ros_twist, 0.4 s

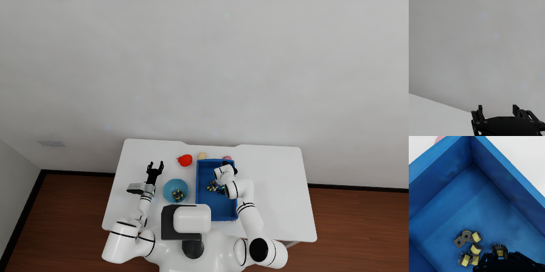R 383 -95 33, 7 0 -100, -59 -81 -4, 14. L 473 277 153, 100 -7 -6, -4 -93 36, 62. Camera -112 -36 1417, 53 4 -84, 8 -100 1

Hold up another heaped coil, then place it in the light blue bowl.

right_twist: {linear: {x: -0.008, y: 0.027, z: 0.180}, angular: {x: 0.01, y: 0.00, z: 0.44}}
right_gripper: {position: 0.000}
left_twist: {linear: {x: 0.000, y: 0.000, z: 0.000}, angular: {x: 0.00, y: 0.00, z: 0.00}}
left_gripper: {position: 0.062}
